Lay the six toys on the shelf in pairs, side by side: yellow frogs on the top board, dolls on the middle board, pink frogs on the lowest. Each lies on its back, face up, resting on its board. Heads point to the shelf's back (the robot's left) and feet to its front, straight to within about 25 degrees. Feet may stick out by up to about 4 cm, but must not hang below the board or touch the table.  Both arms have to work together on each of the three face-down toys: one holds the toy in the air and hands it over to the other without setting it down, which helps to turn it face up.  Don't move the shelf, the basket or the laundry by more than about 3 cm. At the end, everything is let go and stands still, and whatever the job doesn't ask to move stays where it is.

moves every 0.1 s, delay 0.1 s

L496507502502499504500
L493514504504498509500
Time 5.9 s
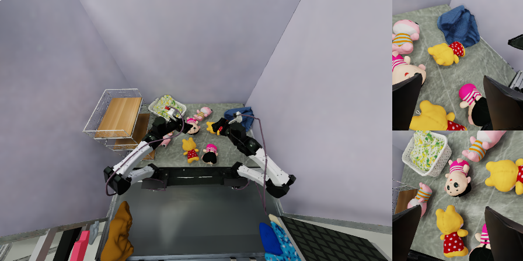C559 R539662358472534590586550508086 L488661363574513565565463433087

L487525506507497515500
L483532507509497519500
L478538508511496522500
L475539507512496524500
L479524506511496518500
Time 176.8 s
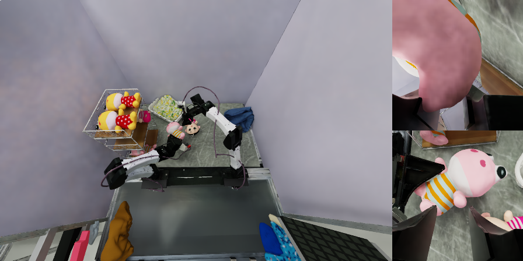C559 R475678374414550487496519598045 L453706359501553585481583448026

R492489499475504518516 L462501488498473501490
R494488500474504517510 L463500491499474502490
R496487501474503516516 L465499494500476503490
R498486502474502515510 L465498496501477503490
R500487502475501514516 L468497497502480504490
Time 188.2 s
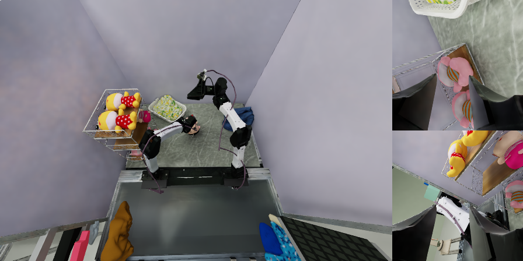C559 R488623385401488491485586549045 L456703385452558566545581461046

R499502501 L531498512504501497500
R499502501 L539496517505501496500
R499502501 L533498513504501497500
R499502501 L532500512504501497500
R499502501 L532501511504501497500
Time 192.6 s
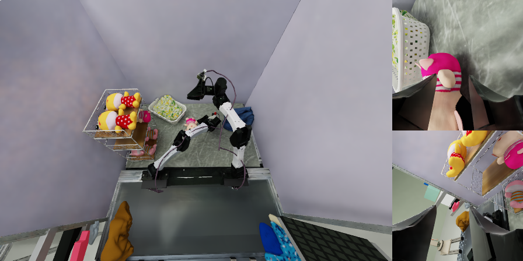C559 R488623385401488491485586549045 L509728412465548580562576481046

L491498507501498497500
L495493507502498496500
L494494505501499497500
L492495505501498497500
L489496505
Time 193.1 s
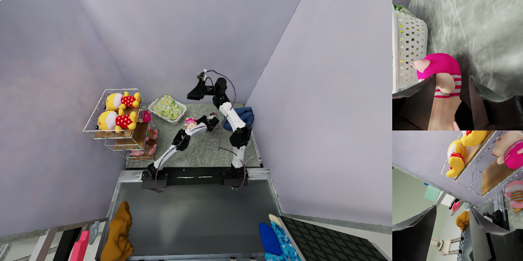C559 R488623385401488491485586549045 L506732413463548579561577482046

L491492505501498497500
L494489505501499497500
L496487504501499497500
L497487503501499497500
L497487503501499497500
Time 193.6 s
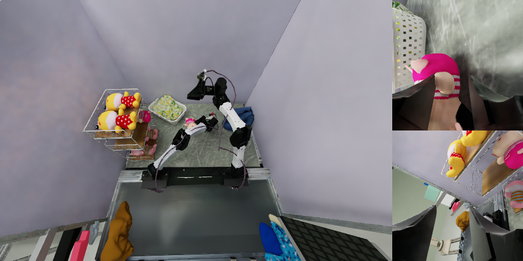C559 R488623385401488491485586549045 L504733414462549579561577482046

L497487503501499497500
L497487503501499497500
L497487503501499497500
L497487503501500497500
L498488503
L500490501
L503495500
L504500499
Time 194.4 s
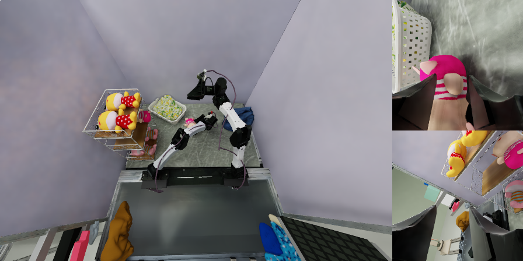C559 R488623385401488491485586549045 L502730415461548579563576484046

L503501499
L503501499
L501500501504495497500
L500499503509489494500
L500499503509490495460
L497510500505492499460
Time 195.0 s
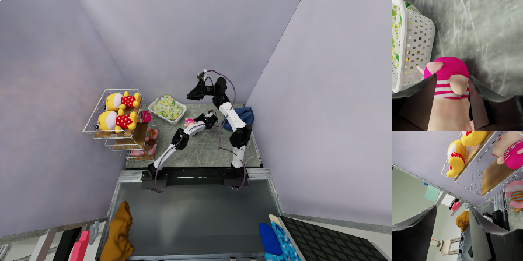C559 R488623385401488491485586549045 L504725416461546580569572492041

L492525494499496505465
L493526494497498506494
L495523496497499506500
L496521497498499505500
L497519497498499505500
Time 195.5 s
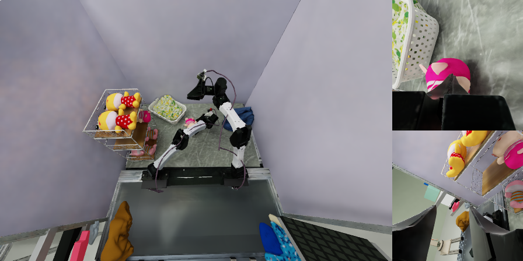C559 R488623385401488491485586549045 L503725416459544580571571497000

L497519497498499505500
L497519498498499505500
L497519498498499505500
L498519498498500505500
L496510497498500506500
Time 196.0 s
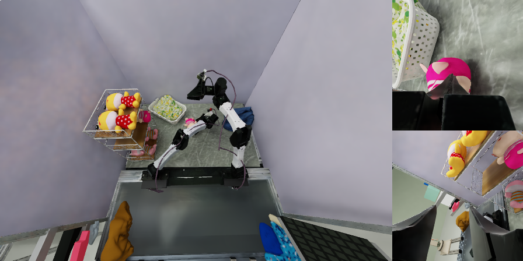C559 R488623385401488491485586549045 L503724416458544579571571497000

L495500496497501507500
L498486494496504506500
L502472492496507505500
L504470493497508503500
L505462485495511503500
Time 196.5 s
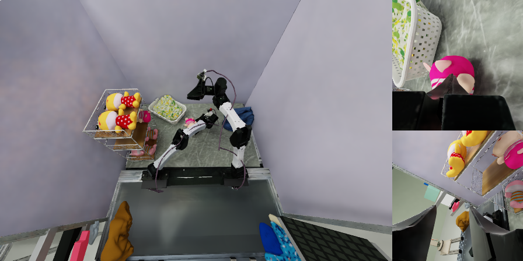C559 R488623385401488491485586549045 L502722415458545579568573495000

L506461478493515503500
L507469476492515503500
L509471472492518502500
L511473470492520501500
L509477467491521503500
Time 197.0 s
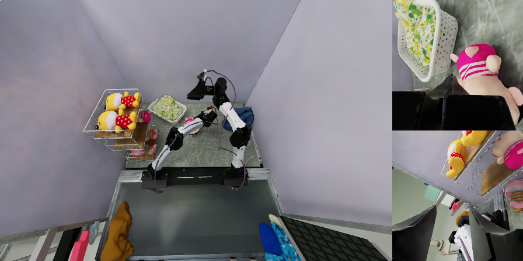C559 R488623385401488491485586549045 L499707408465549580565574483000

L508475467493522502500
L507473467494522501500
L504476465493523502500
L508484476495518501500
L507486476495519501500
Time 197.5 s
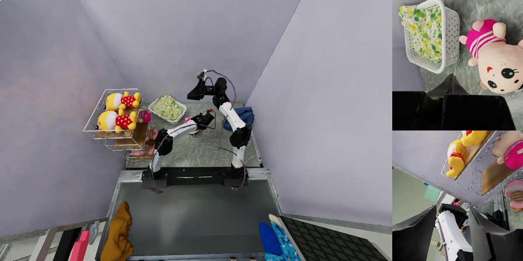C559 R488623385401488491485586549045 L496695395480554582558574465000

L505489473495520502500
L501490466493523503500
L501481463495525502500
L501476464496526500500
L501480466497525500500
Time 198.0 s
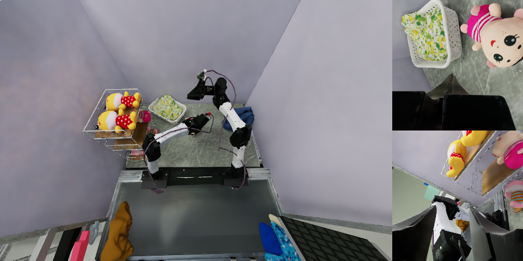C559 R488623385401488491485586549045 L491686384495558581549572451000

R495503498499498501500 L501486466496526501500
R491507496499496502500 L501490465496526502500
R489509496499495502500 L502493466496526503500
R482516494497493502500 L501493464497527503500
R476523492495490502500 L498494462497527503500
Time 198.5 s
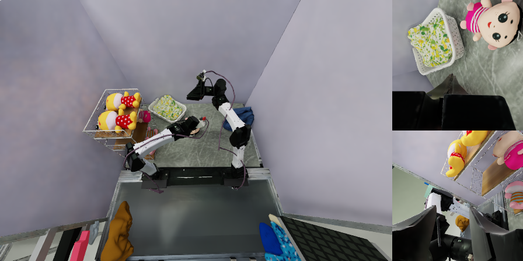C559 R487625385401487490483586549045 L485675371516558580539570441000

R476525491495490501500 L498498465497526504500
R475529490494489501500 L498499466497525504500
R475531488494489501500 L499501467498525504500
R475531486494488501500 L500504466498525505500
R473534484493488501500 L500504467498524505500
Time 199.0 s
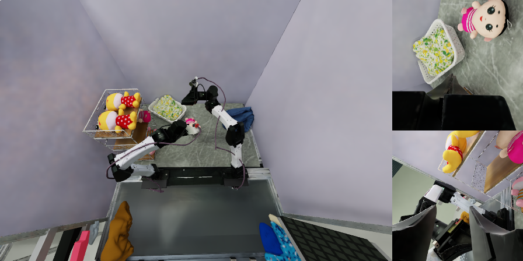C559 R477635383403484481478588541045 L478668359534556575527571435000

R474536483493488501500 L501503469499523504500
R476535483493489501500 L502505472499522504500
R477535482494489501500 L502508473499521504500
R479532482494490501500 L504507475499520504500
R483526484495492500500 L506508479498518504500
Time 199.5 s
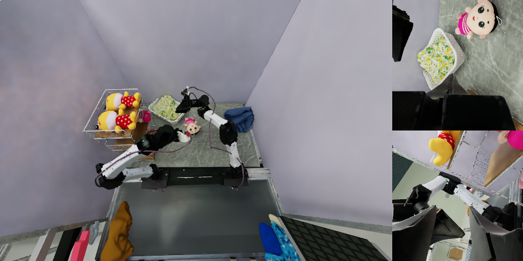C559 R467650379406481471473591530045 L472663348548553570516573433000

R486523485495493500500 L509509484498516504500
R489518487496494500500 L510511487498514504500
R491516489497495500500 L511511490498512503500
R491515491496495500500 L511511492499510503500
R494511493497496500500 L512510495499509503500
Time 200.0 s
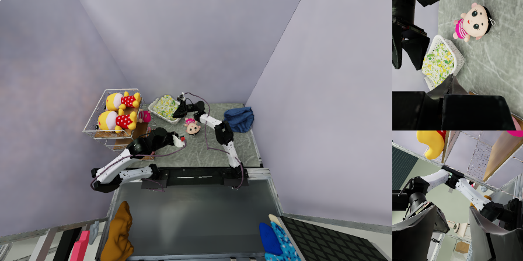C559 R462658375408480466470592524045 L470662343555552565510573433000

R494510494497497499500 L513511497498508504500
R495508494497497499500 L514512498498507504500
R495507493497497499500 L515512499498507504500
R494509493497497499500 L515511499498507503500
R493512494497497499500 L515511500498507503500
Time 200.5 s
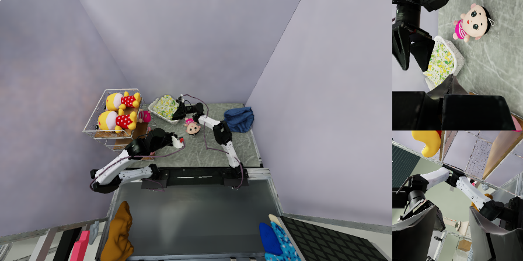C559 R460661373409479464470593522045 L469662342556552565510574433000

R493512495496497499500 L515511500498507503500
R495510496497498499500 L515511499498507504500
R496506497497498499500 L515511499498507504500
R498502497 L515511500498506504500
R498501497 L514510500498506503500
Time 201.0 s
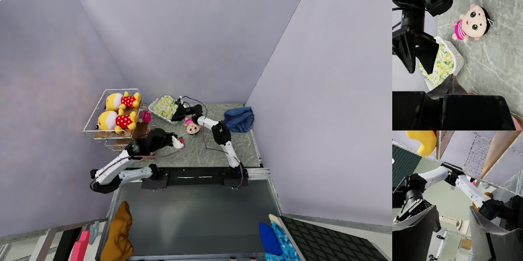C559 R459664372410479463470593520045 L469662342556552564509573433000

R498501497 L514510500499506503500
R498502497 L514510500499506503500
R498502498 L515510500499506503500
R498502498 L514510501499506503500
R497502498 L514510501499506503500
R497502497 L514510501499506503500
R498502498 L515510500499506503500
R498502498 L515509500499506503500
R498502498 L514508501499505502500
R498502498 L513506500499505502500
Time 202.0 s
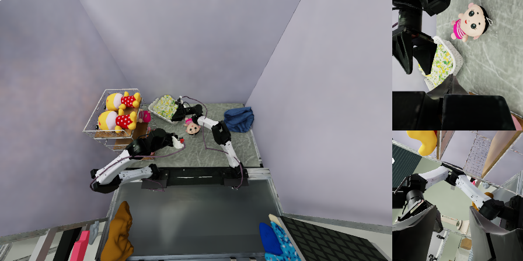C559 R459663372410479463470593520045 L469663342556553564508573432000

R497502498 L513505500499505501500
R497502498 L513505500499505501500
R498501498 L513505500499505501500
R499499498 L513505500499505501500
R499498498 L513505501499505501500
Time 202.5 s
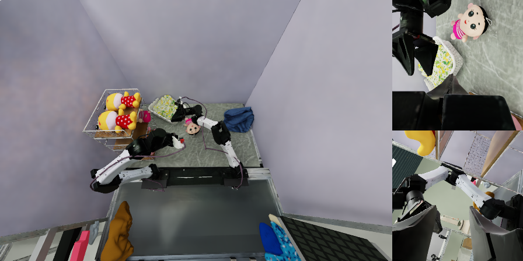C559 R458664372410479463471594518045 L469663342556553563507573432000

R499498499 L511504501499504501500
R500498498 L510503500500504501500
R500498499 L508502500500503500500
R500498499 L508502501
R499498499 L508502501
R499498499 L508502501
R506498498504502501500 L511501504499500495514
R512497497508504501500 L514500508499498490506
